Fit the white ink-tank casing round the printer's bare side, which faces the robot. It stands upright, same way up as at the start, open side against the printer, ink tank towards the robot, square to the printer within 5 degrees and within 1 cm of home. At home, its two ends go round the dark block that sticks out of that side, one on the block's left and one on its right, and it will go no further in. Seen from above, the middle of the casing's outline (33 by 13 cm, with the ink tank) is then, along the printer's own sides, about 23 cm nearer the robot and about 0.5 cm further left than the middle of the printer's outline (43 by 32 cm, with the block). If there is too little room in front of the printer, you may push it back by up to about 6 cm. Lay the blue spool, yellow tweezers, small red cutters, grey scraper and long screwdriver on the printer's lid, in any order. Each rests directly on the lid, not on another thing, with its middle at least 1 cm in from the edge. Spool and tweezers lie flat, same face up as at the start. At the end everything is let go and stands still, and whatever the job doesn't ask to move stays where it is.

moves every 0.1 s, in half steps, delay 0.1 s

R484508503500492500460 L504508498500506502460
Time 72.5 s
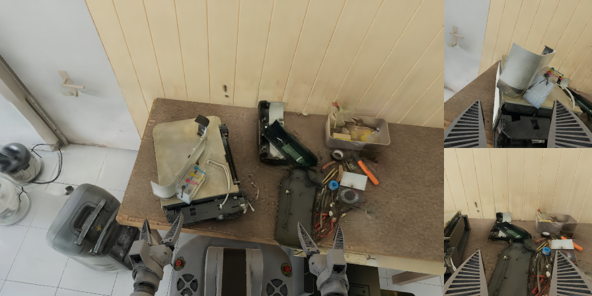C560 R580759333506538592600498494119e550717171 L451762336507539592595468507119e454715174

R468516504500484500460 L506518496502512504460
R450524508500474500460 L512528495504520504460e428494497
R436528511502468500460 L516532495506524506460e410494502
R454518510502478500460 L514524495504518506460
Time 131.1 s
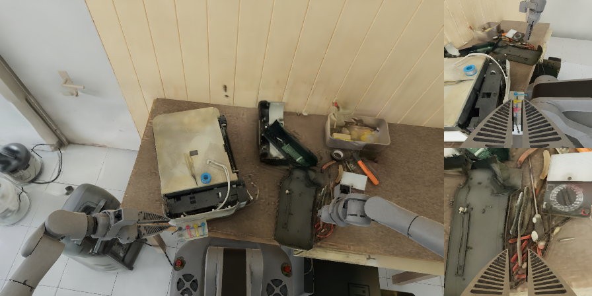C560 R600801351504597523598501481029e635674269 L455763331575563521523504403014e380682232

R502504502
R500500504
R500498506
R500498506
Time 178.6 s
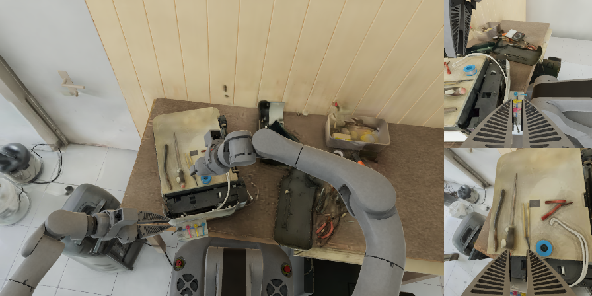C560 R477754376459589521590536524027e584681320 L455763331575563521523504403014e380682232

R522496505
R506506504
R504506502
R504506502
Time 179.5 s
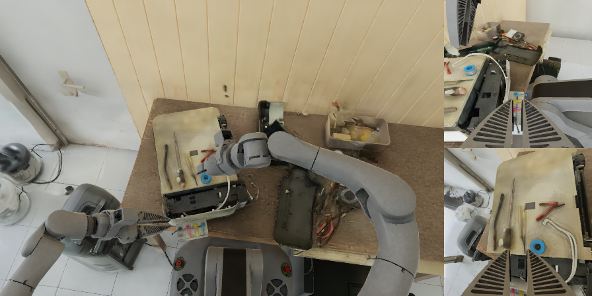C560 R481752376456587522589539524027e592680317 L455763331575563521523504403014e380682232

hold
hold
hold
hold
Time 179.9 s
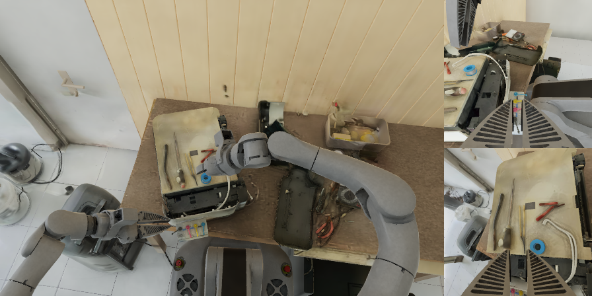C560 R481752376456587522589539524027e592680317 L455763331575563521523504403014e380682232

hold
hold
hold
hold
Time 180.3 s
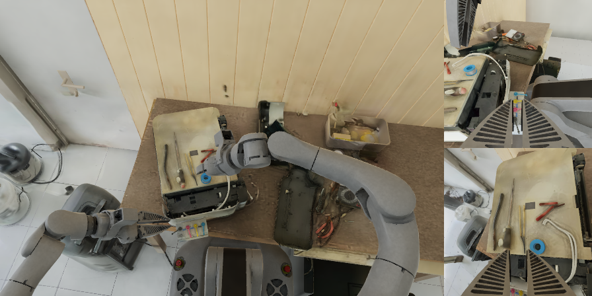C560 R481752376456587522589539524027e592680317 L455763331575563521523504403014e380682232

hold
hold
hold
hold
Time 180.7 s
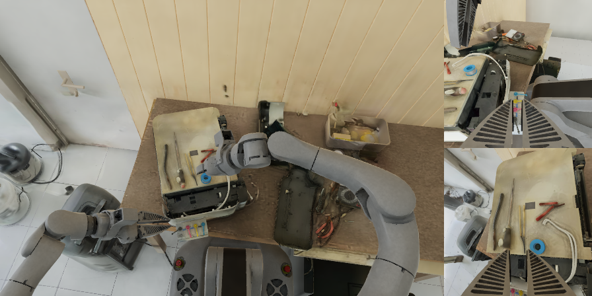C560 R481752376456587522589539524027e592680317 L455763331575563521523504403014e380682232

done
